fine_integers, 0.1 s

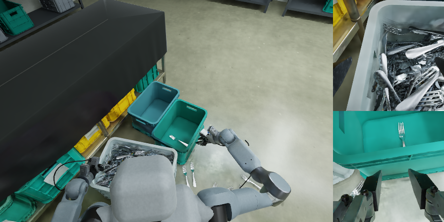R 509 -314 289, 39 45 -80, 74 -67 -2, 37. L 413 337 361, 77 -20 -61, -26 -97 -1, 101. Camera -107 -56 1471, 62 -4 -79, -10 -99 -3
50881,-31386,28900,-25211,-11090,-8205,3682,41291,33702,36059,27053,-3616,13318,10140

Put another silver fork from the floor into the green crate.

47816,-33179,27453,-25673,-10330,-8225,3827,41291,33702,36059,27053,-3616,13318,10140
